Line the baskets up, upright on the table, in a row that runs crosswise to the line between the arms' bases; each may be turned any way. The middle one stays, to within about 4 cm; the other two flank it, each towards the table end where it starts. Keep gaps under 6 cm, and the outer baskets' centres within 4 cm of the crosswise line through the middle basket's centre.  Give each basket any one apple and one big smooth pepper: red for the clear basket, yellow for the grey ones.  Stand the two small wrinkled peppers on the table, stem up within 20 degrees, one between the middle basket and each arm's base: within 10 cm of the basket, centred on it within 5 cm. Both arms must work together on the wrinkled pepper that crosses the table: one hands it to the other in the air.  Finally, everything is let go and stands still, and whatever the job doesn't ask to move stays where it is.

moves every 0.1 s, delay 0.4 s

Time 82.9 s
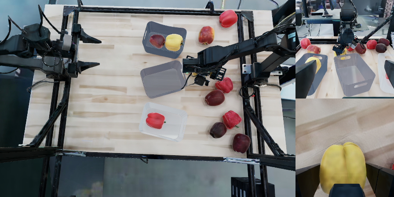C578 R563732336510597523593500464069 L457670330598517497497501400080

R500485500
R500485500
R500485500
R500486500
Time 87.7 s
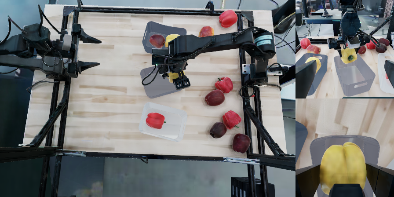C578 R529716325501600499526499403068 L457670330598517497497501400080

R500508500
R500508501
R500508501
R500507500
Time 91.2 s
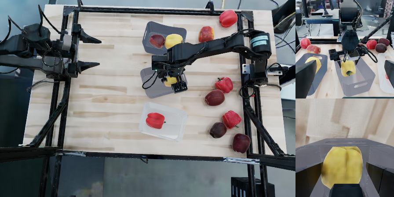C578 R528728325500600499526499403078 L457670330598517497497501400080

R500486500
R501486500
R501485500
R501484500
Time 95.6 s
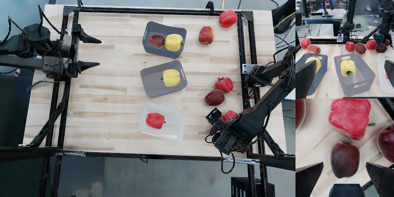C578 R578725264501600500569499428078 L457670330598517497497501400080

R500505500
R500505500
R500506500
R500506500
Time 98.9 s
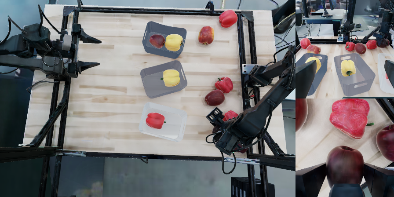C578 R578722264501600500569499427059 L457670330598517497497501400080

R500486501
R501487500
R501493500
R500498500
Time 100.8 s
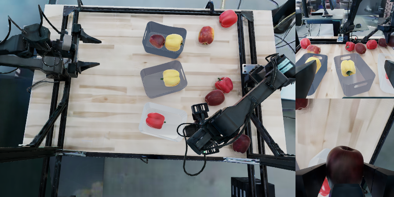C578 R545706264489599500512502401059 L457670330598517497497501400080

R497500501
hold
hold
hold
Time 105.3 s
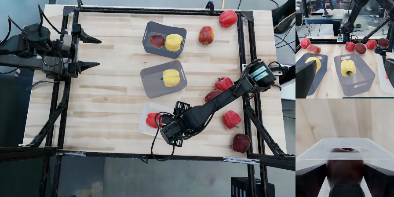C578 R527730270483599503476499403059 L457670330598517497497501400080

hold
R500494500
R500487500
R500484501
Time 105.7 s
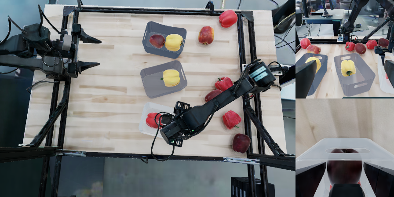C578 R527731270484599503476499403069 L457670330598517497497501400080

R500484501
R501485501
R500487500
R500488500
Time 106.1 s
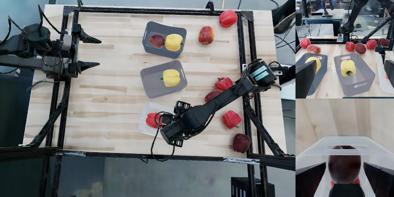C578 R527727270484599503476499403069 L457670330598517497497501400080

R500486500
R500484500
R501484500
R501485501
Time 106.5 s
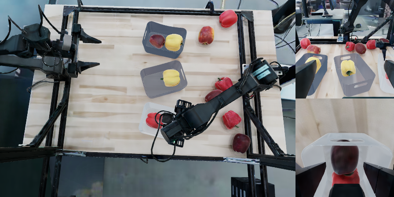C578 R527722270483599503476499403069 L457670330598517497497501400080

R500488501
R500487500
R500486500
R500484500
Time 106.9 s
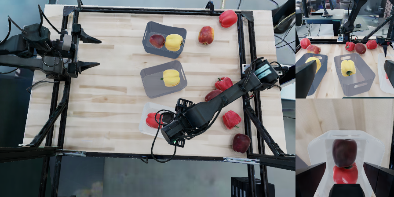C578 R527716270483599503476499403069 L457670330598517497497501400080

R501485500
R501485500
R500489501
R500495501
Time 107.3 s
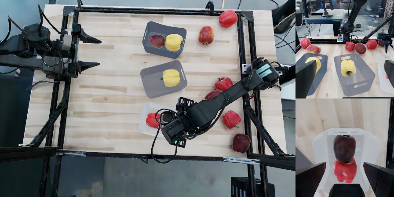C578 R527710270483599503476499403069 L457670330598517497497501400080

hold
hold
hold
R503501502501498499500
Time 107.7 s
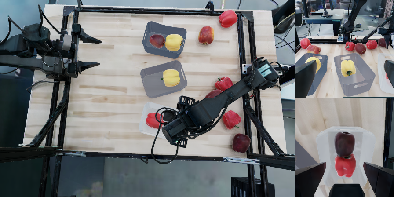C578 R527705270483599503476499403069 L457670330598517497497501400080

R511503508502494496500
R522507519504489493500
R533509529505484490500
R543512534506480487500
R550514536505478485500
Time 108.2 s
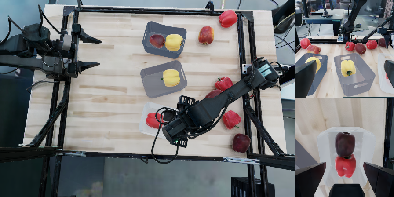C578 R528706270484599504478500402069 L457670330598517497497501400080

R555514538504478484500
R555514537502478484500
R553514533500480485500
R547513528499483487500
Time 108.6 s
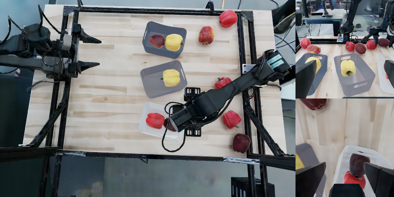C578 R543709281498600507501507400069 L457670330598517497497501400080

R538510521499487490500
R523505513499492494500
R510502505500497498500
R502500501
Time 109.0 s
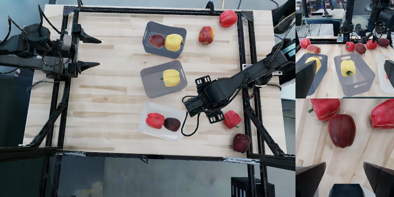C578 R564714294517598509531504405069 L457670330598517497497501400080

R500500500
hold
hold
hold
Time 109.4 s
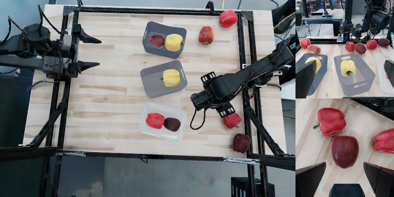C578 R573715299523597510540500408069 L457670330598517497497501400080

R501506501500500500512
R503512501500499500512
R504515502500499500508
R503514502
R503513502
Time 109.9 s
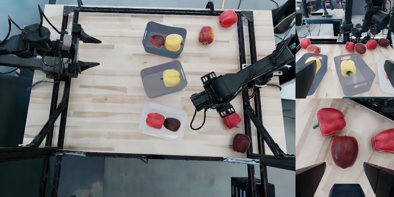C578 R573715299524597510540500408071 L457670330598517497497501400080

R503511501
R502510501
R502509501
R502508501
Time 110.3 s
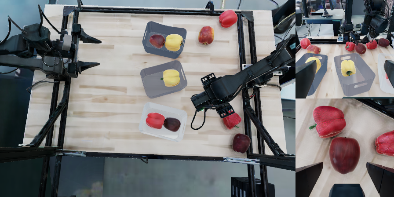C578 R574721299523597510541500409080 L457670330598517497497501400080

R502508501
R502507501
R502506501
R501506501
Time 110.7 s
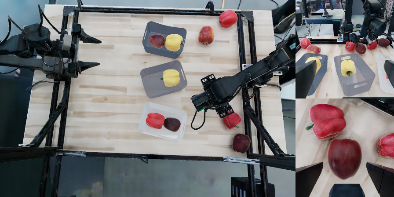C578 R575725299523597510541500409080 L457670330598517497497501400080

R501506501
R501505501
R501504501
R501505500
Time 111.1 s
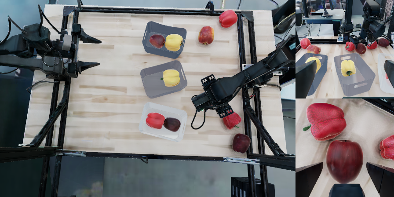C578 R576727300523597510541500409080 L457670330598517497497501400080

R501505500
R501505501
R501505501
R501505501
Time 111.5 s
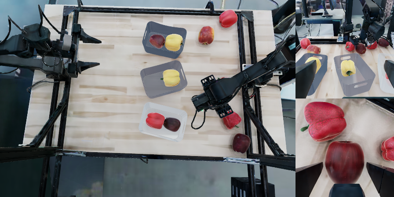C578 R576729300523597510541500409080 L457670330598517497497501400080

R501505501
R502505501
R501503501
hold
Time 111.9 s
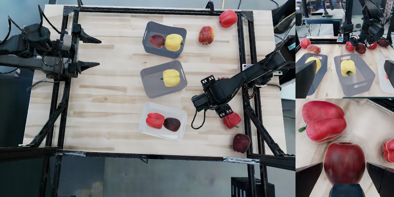C578 R577731300523597510541500409080 L457670330598517497497501400080

hold
hold
hold
R500500500500499499460
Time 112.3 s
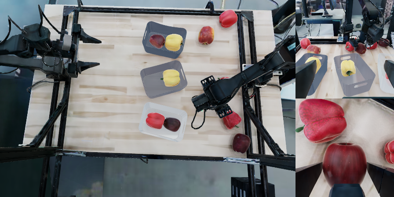C578 R577733300523597510541499409080 L457670330598517497497501400080

R501500500500499499460
R500500500500500500460
R500500500500500500460
R500500500500500500460
R500500500500500500460
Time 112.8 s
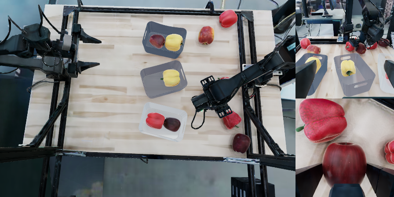C578 R577733300523597510541499409070 L457670330598517497497501400080

R500494499
R500488500
R500484500
R501484500
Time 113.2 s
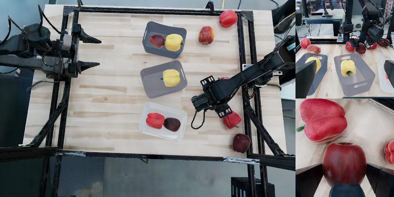C578 R577733300524597510542499409069 L457670330598517497497501400080

R501487500
R501487500
R500486500
R500485500
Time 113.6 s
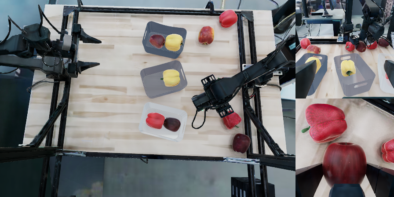C578 R577728301524597510542499409069 L457670330598517497497501400080

R501485500
R500486500
R500486500
R501486500
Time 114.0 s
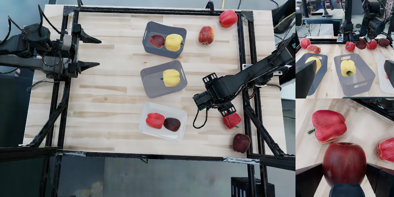C578 R577723301524597510542499409069 L457670330598517497497501400080

R501485500
R500485500
R500486500
R501493500
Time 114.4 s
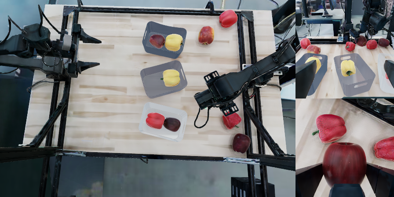C578 R577717301524597510542499409069 L457670330598517497497501400080

R501498500
hold
hold
hold
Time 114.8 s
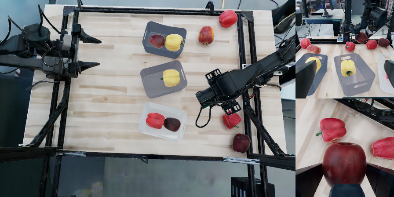C578 R577711301524597510542500409069 L457670330598517497497501400080

R496499499499500501490
R487497497498501502490
R474494495497502504490
R462492495496503505490
R451490496495503507490
R442489499495504508490
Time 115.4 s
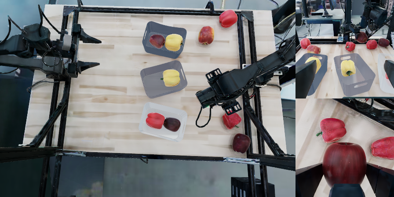C578 R576711301523597510541499409069 L457670330599517497497501400080

R436488503495504510490
R433489508495504510490
R433490513495504511490
R434492518496504511490
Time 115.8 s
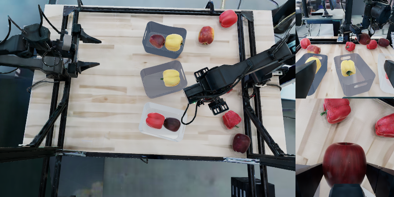C578 R560708299516599504537498407069 L457670330599517497497501400080

R438492522497504511490
R444494524498504510490
R453495524499503509490
R462497523499503508490
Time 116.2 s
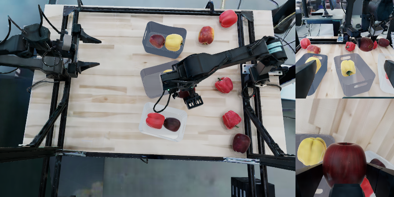C578 R533704304501600497532497405069 L457670330599517497497501400080

R473498517499502506490
R484499511500501503490
R494500504
hold
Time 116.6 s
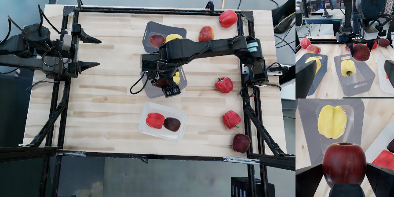C578 R512703315487599495527499404069 L457670330599517497497501400080

hold
hold
hold
R500507500
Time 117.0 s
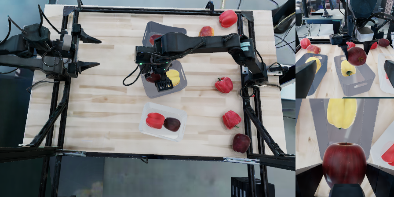C578 R506703318483598495526499403069 L457670330599517497497501400080

R500512500
R499515500
R499515499
R499515499
R500513500
R500512500
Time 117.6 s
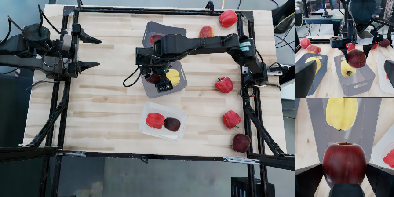C578 R506706318484599495526499403069 L457670330599517497497501400080

R500513500
R499514501
R499514501
R500512500
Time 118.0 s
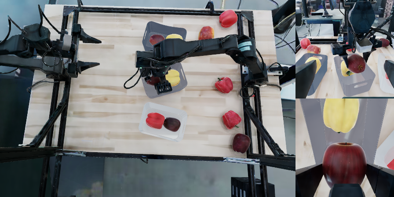C578 R506712318484599495526499403069 L457670330599517497497501400080

R500511499
R500510499
R500509500
R500509500
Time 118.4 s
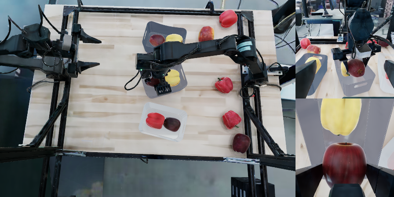C578 R506717318483598495526499404069 L457670330598517497497501400080

R499508500
R500507500
R500506499
R500505500
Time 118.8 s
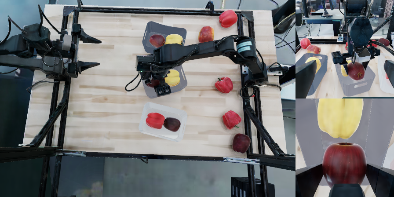C578 R506721318483598495526499404069 L457670330598517497497501400080

R500505500
R500506500
R500505500
R500505500
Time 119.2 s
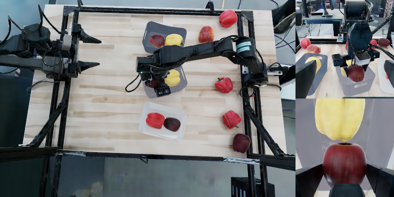C578 R506723318483598495526499404069 L457670330598517497497501400080

R500505500
R499505500
R500505500
R500505500
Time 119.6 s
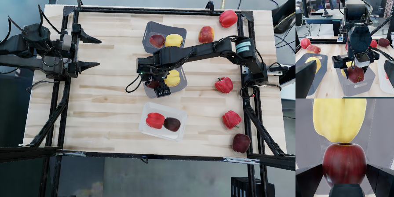C578 R506725318483598495526499404069 L457670330598517497497501400080

R500505500
R500504500
R500502500
hold
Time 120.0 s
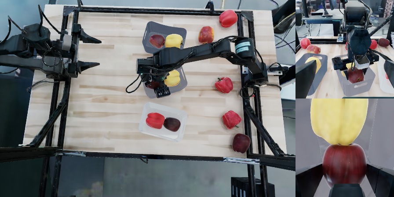C578 R506727318483598495526499404069 L457670330598517497497501400080

hold
hold
hold
R500500500500500500514
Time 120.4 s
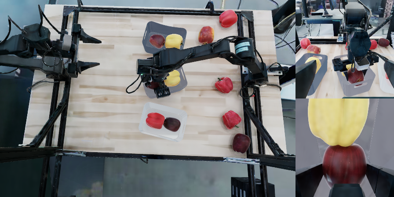C578 R506728318483598495526499404069 L457670330598517497497501400080

R500500499500500500512
R500501500500500500510
hold
hold
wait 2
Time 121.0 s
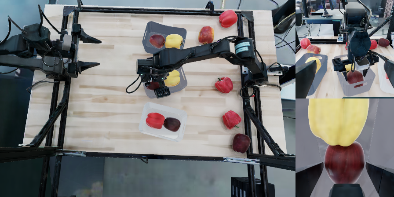C578 R506728318483598495526499404078 L457670330598517497497501400080

R501494500
R500487500
R500484500
R500485500
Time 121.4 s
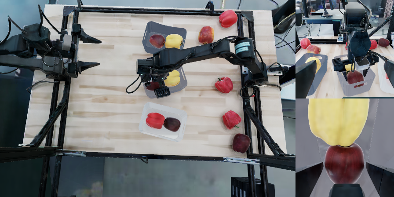C578 R506728318483598495526499404079 L457670330598517497497501400080

R501484500
R501486500
R501487500
R500486500
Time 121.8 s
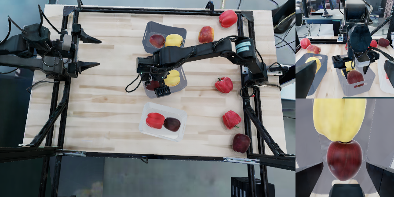C578 R506724318483598495526499404079 L457670330598517497497501400080

R500484500
R501484500
R501484500
R501487499
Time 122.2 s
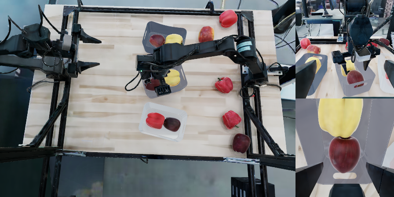C578 R506719318483598495526499404079 L457670330598517497497501400080

R500487499
R500486500
R500485500
R501485500
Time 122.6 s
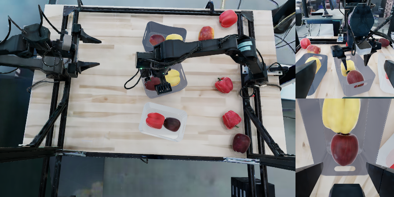C578 R506713318483598495526499404079 L457670330598517497497501400080

R501485500
R500487500
R500494500
hold
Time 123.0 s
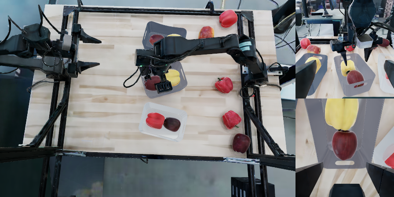C578 R506707318483598495526499404079 L457670330598517497497501400080

hold
hold
hold
hold
